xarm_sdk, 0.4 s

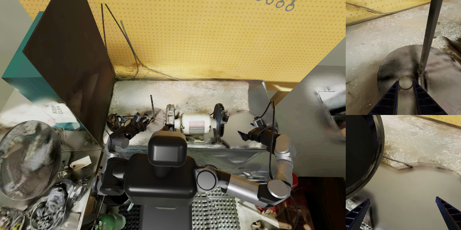R 337 -501 175, 66 42 -62, 53 -85 -1, 103. L 432 143 55, 77 -52 -37, -55 -83 2, 24. Camera -156 -41 1256, 46 0 -89, 3 -100 2
right.set_servo_cartesian([336.6, -501.2, 175.0, -179.2, -51.8, 31.6])
right.set_gripper_position(850)
left.set_servo_cartesian([432.2, 142.8, 55.4, 177.6, -68.4, -31.5])
left.set_gripper_position(195)

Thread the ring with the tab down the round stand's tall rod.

left.set_servo_cartesian([434.6, 142.4, 85.6, 180.0, -69.7, -33.7])
left.set_gripper_position(143)
